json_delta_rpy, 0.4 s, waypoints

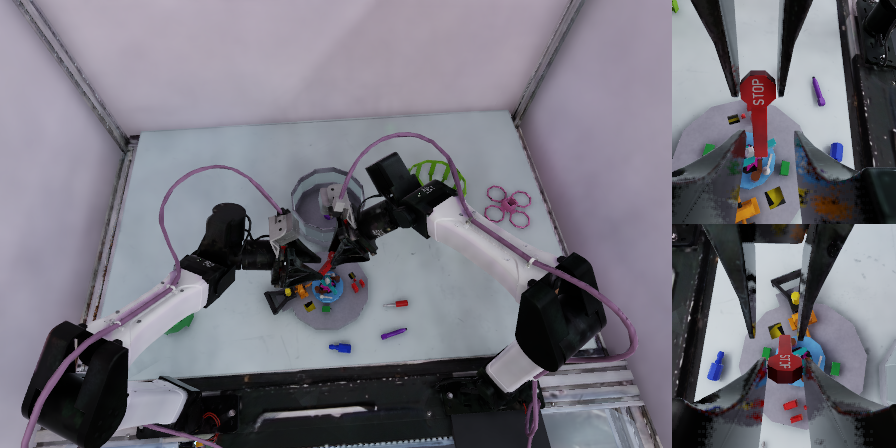R 255 -5 191, -15 86 -48, 99 9 -14, 23. L 242 32 169, 3 -97 -24, -98 -7 17, 33. Camera -91 5 923, 49 -2 -87, -7 -100 -1

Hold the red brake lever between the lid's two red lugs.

{"right": {"position": {"x": 0.6, "y": -0.6, "z": -0.1}, "rotation": {"roll": -0.1, "pitch": 0.4, "yaw": -0.2}, "grip": 0.13}, "left": {"position": {"x": 8.7, "y": -12.8, "z": -1.3}, "rotation": {"roll": 0.0, "pitch": -1.0, "yaw": 2.0}, "grip": 0.40}}
